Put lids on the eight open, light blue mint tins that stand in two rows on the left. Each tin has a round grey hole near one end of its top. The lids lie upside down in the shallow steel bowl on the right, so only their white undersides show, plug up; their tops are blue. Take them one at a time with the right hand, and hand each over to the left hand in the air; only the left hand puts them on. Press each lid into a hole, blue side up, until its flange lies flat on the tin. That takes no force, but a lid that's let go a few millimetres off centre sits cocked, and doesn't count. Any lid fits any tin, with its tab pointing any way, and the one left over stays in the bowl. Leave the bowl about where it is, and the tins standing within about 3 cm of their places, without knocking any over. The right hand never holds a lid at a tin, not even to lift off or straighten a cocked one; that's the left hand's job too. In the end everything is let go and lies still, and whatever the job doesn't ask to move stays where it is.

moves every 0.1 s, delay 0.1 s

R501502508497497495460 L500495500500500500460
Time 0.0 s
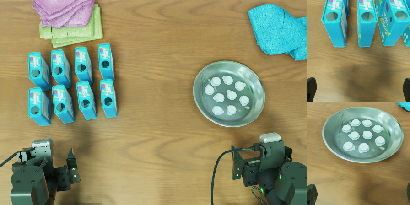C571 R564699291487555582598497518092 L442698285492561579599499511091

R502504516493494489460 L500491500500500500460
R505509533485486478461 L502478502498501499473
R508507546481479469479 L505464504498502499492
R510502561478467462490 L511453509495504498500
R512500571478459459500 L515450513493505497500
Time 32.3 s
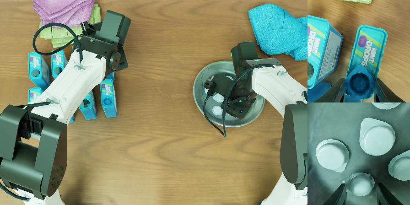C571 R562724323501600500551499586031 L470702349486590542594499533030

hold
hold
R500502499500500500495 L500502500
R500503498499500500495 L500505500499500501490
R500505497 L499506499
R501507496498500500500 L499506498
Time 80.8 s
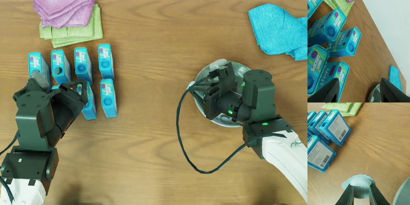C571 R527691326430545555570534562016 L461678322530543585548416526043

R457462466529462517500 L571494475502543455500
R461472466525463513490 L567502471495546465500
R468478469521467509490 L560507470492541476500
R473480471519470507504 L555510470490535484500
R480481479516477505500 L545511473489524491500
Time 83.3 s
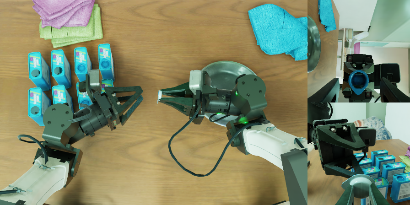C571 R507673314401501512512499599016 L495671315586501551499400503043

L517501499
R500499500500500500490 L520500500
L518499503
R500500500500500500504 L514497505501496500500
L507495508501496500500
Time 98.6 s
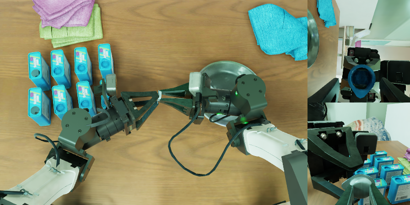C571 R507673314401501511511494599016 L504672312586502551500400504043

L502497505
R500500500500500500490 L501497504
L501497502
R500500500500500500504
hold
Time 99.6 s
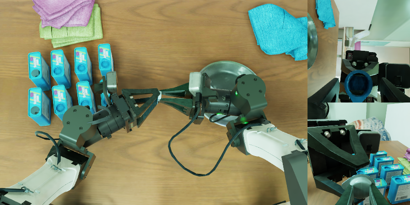C571 R507673314401501511511494599016 L504671313586501551500400503043

L500500500500501500477
R500500500500500500490 L500500500500500500489
L499500500501500500492
R500500500500500500504 L499500500501500500492
L499500500501500500492
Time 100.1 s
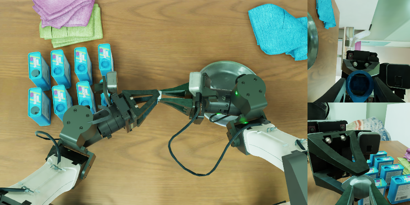C571 R507673314401501511511494599016 L505671313586502551500400504030

R500500500500500500517
R500500500500500500517
R500500500500500500511
hold
hold
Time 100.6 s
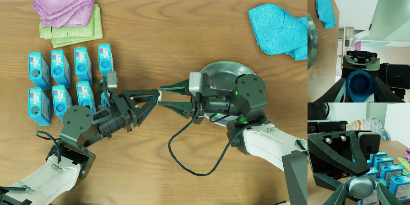C571 R507673314401501512511494599031 L505671314586502551500400503030

hold
R504500500 L496501500
R509501500499501500500 L491501500
R519505501492506499500 L476504505498494504490
R530511502485512498500 L462506508496489508490
R537521505474521497500 L448506512496481514490
R539529507465528496500 L441505516497476520490
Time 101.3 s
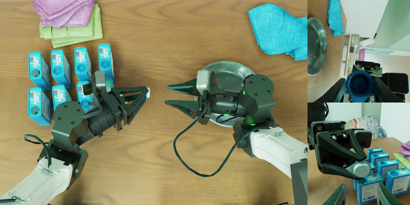C571 R512673314402504518518502598032 L496675316581511558505401512030

R540536514458536492500 L436504524496472530490
R541538520455541489500 L431499532496470537490
R544541525455544483500 L424498537494473546490
R547540530455546478500 L417502539489477552490
R549535535460544472500 L415507538483484556490
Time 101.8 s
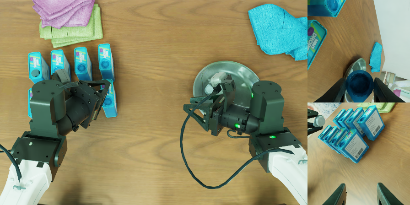C571 R526689314420544542560551561032 L472681324545554571536416542030

R550535534463541468500 L415511535478490557490
R548543530465535464500 L420510531476497553490
R546549524466531462500 L424508527475501549490
R542546519472524464500 L433507520478503541490
R538542516477519467500 L440507514480503534490
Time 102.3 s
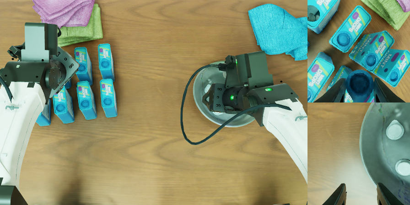C571 R542703322468591527594533501032 L445687337493589545569472567030

R529534511484513474500 L452508505487501523490
R521528508489509481500 L462508500492499515490
R514519503494506488500 L471507496496497509490
R510514501496504492500 L476507496497497506490
R506510500497503495500 L482507496498497504490
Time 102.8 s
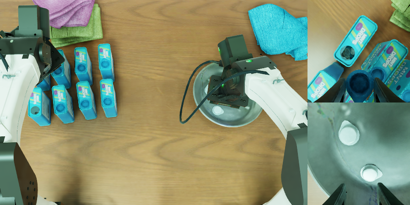C571 R549713325495599511599507485032 L431691340473591533572496569030

R504509500497502496500 L487508495497498504490
R503509499498501497500 L491508494497499503490
R503508499498501497500 L493508493496499503490
R503509498497501498500 L493508493496499503490
R502508498497501498500 L493508492496499503490
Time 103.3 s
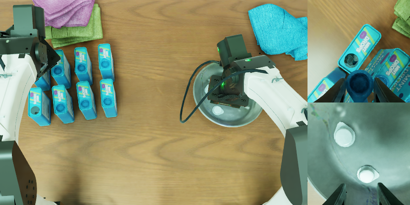C571 R550713325497599510599505484032 L428691341472590534571496570030

R501504499 L493509492496499502490
L494508493496499502490
L496506495
L499503497
L500501497
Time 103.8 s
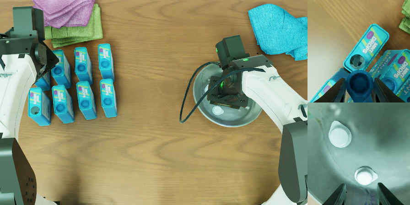C571 R551715325499600509599503483032 L427693340469590531571500571030

hold
hold
hold
hold
hold
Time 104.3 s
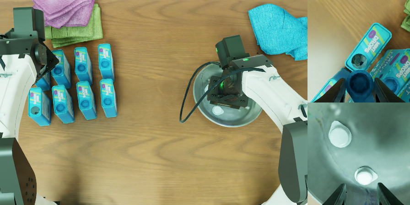C571 R551715325499600509599503483032 L426693339469590530570500571030

hold
R499505498499500500500 L499503501
R499510496498500500500 L498506503
R500519492494500499500 L496512505501500500490
R501526488491500498500 L493516509
R502526488491501498500 L492519508502500500490
R502521490493501498500 L493519508
R502513493496501499500 L496513506
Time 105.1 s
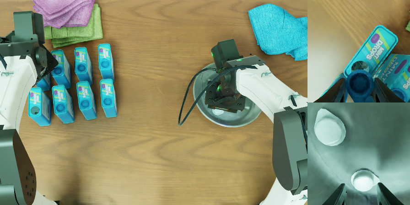C571 R551722323501600500599499483032 L424699340468590531570500571030

R501507495 L498508505
R501504496 L499503505
R501504497 L499501504
R501504497 L499501504
R501504497 L500501504
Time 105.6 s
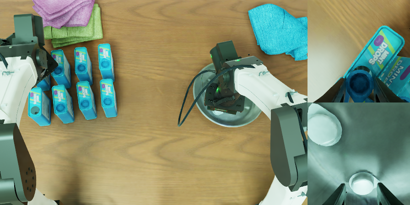C571 R551723322501600499599499483032 L423701341468590530570501571030

R501504497 L500500504
R501503497 L501501503
R501503497 L501501502
R501503497 L501501502
R501503497
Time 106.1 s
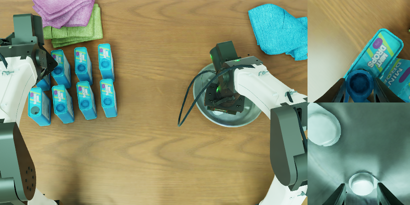C571 R551723322501600498598499483032 L423701342468590531570500571030

R501502497
R501501498
hold
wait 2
R500501500500500500494 L500503500499500500490
R500502499499500500494 L500507499
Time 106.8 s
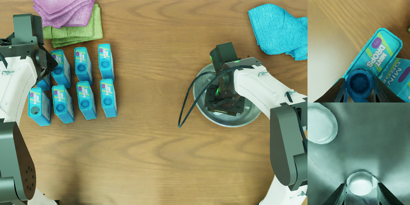C571 R551724321501600497598498483031 L423702342469590531570500571030

R501504498 L500507499498500499490
R501507497498500499500 L500506498
R501505498 L500504498
R501503499 L501503498
R501503499 L499502500
